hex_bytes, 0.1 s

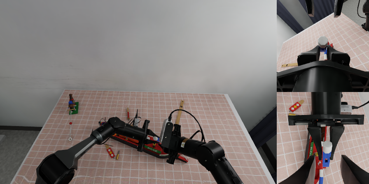R 99 584 290, -47 71 52, 27 -44 85, 32. L 86 656 331, 91 41 -8, -27 42 -87, 16. Camera 890, 0 71 70, 100 0 0

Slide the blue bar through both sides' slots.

80D80386580E7FF805ABB800800800800800800FFF
